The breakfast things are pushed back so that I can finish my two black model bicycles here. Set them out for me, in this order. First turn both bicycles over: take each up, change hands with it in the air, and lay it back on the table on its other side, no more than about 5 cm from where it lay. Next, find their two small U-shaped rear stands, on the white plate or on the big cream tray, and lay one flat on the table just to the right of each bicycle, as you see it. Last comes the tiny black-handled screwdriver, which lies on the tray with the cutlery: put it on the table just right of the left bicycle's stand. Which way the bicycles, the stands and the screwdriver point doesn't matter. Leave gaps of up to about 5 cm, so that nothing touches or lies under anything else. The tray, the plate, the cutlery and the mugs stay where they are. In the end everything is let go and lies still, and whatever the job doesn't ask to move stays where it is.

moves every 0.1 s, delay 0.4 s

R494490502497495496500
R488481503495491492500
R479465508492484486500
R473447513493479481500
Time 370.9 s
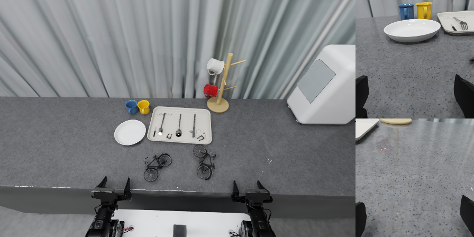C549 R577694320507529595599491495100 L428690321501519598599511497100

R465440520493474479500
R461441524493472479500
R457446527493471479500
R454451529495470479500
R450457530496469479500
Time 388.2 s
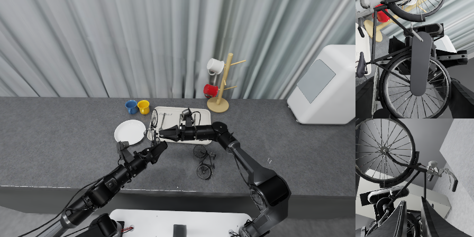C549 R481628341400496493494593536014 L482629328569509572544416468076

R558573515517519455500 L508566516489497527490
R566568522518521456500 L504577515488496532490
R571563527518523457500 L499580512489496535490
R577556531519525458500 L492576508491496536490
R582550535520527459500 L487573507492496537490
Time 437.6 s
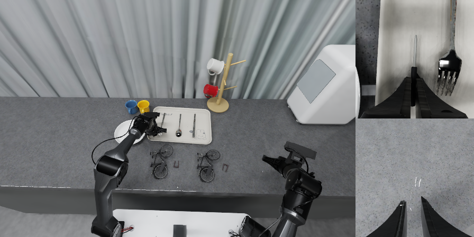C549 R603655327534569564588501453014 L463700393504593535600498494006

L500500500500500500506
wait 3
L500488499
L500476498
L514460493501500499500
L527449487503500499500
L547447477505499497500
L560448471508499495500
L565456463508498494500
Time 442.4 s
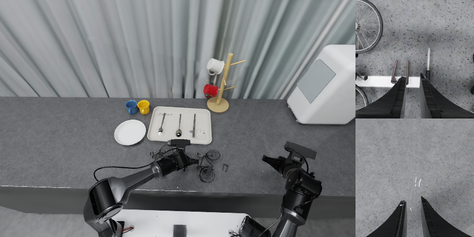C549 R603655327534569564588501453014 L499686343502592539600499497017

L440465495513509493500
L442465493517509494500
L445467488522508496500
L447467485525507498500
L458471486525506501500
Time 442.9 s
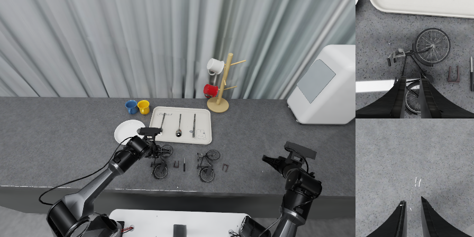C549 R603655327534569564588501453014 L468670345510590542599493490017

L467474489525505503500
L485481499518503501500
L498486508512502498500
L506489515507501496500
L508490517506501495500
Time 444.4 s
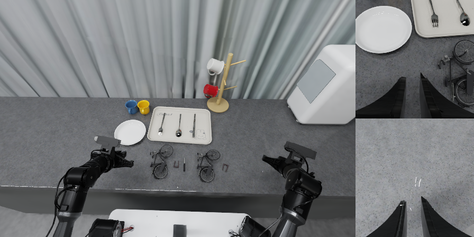C549 R603655327534569564588501453014 L440655336516569570598500478017

hold
hold
hold
hold
hold
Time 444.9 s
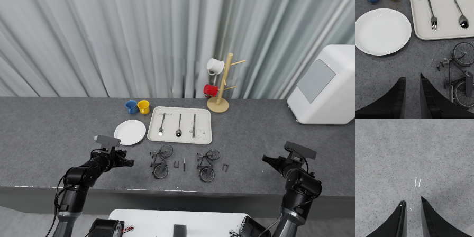C549 R603655327534569564588501453014 L440655336517568571598499478017

hold
hold
hold
hold
hold
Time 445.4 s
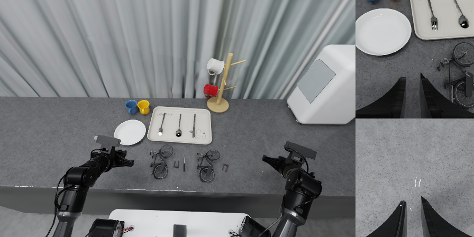C549 R603655327534569564588501453014 L440655336517568571598499478017

hold
hold
hold
hold
hold
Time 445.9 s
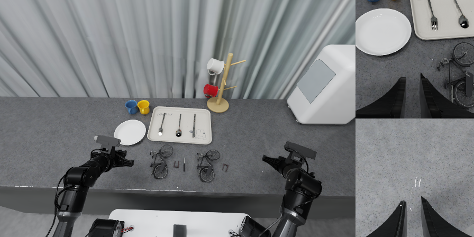C549 R603655327534569564588501453014 L440655336517568571598499478017

done
